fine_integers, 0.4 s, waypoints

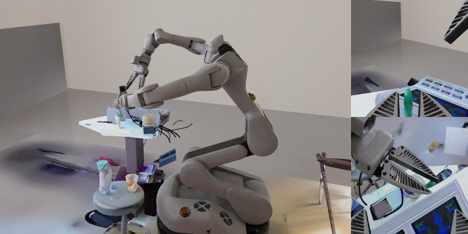R 535 -254 438, 30 41 -86, 80 -60 0, 118. L 618 -211 361, 43 -85 -32, -89 -45 1, 28. Base. Camera 22 1668 975, 12 -93 -34, -99 -12 0
53539,-25431,43831,-25221,-12709,-6890,11761,61780,-21119,36070,18316,-11102,13083,2836,0,0,0

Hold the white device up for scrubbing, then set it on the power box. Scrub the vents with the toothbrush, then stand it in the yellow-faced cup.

53536,-25423,43830,-25229,-12689,-6864,11932,60062,-18159,41452,18334,-11087,13012,3002,2,-6,1
